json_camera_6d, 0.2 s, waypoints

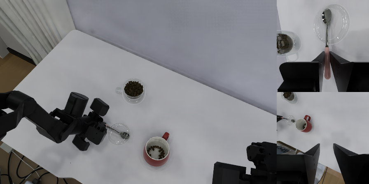R 232 200 511, -12 18 98, 98 20 8, 29. L -134 120 835, 48 10 87, -48 86 16, 7. Camera 823, 0 -51 -86
{"right": {"position": [0.232, 0.200, 0.511], "rotation": [0.177, -0.964, 0.201, 0.977, 0.196, 0.082], "gripper": 0.029}, "left": {"position": [-0.134, 0.120, 0.835], "rotation": [0.739, 0.494, -0.458, -0.476, 0.864, 0.164], "gripper": 0.007}}

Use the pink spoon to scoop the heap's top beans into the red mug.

{"right": {"position": [0.232, 0.200, 0.511], "rotation": [0.177, -0.963, 0.202, 0.977, 0.196, 0.081], "gripper": 0.029}, "left": {"position": [-0.134, 0.122, 0.836], "rotation": [0.739, 0.489, -0.464, -0.476, 0.866, 0.155], "gripper": 0.000}}
